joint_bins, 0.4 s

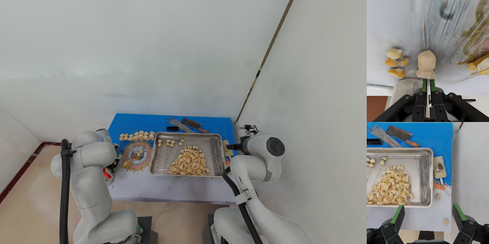R joints -3 -63 -7 -160 -3 127 -5, 354 -364 399, 50 0 -86, -1 -100 -1, 90. L joints 10 28 12 -120 1 116 14, 388 492 24, -52 -10 -85, 18 -98 0, 10. Camera -71 -19 1143, 64 -4 -77, -4 -100 2

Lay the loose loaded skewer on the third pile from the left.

128 128 128 128 128 128 128 254 128 129 128 127 128 130 128 29
